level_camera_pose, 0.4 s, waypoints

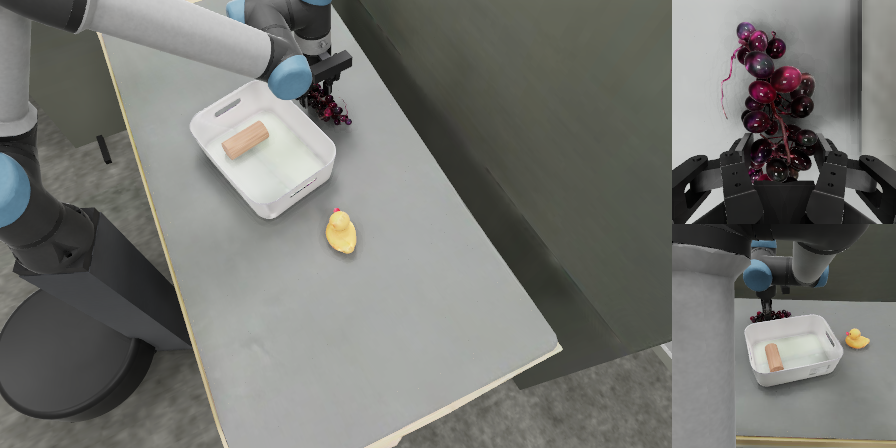R -44 811 747, 0 100 0, -83 0 -55, 52. Camera 858, 0 89 45, 100 0 0
R489703437500600500417500445052

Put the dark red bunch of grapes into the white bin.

R480672423500600500409500459012
